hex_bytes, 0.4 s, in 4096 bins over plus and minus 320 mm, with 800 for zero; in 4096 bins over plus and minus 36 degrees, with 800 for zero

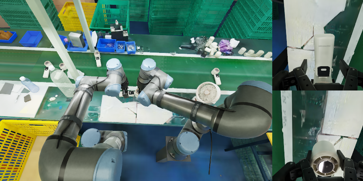R 43 848 496, -12 99 -1, 10 0 -99, 54. L -42 830 486, 20 98 2, -9 0 100, 70. Camera 1023, 2 85 52, 100 -3 0

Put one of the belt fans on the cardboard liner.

800800800800800800D6F80C80886B8217EF7F8B85
